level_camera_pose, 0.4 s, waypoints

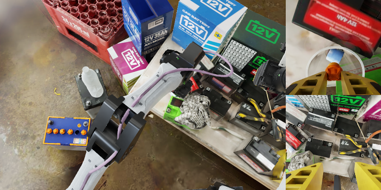R 337 567 252, 15 91 38, 93 0 -37, 38. L 123 788 323, 14 98 17, 78 0 -63, 17. Camera 892, 0 94 35, 100 0 0
R584642313515591538593500463038 L531697331514598517578500437017

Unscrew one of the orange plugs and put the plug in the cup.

R584642313514592537593500464037 L531700331514598516578500437009
